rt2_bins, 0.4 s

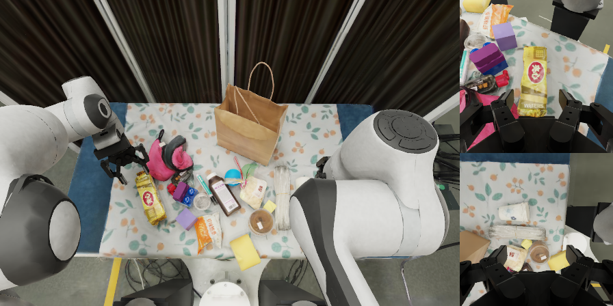R 324 -246 294, -3 -2 -100, -100 -4 3, 85. L 436 291 107, -55 -27 -79, -47 88 3, 66. Camera 195 -40 882, 39 2 -92, 1 -100 -2

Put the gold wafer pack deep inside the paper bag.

0 128 128 128 128 128 128 0 130 129 124 126 129 125 57
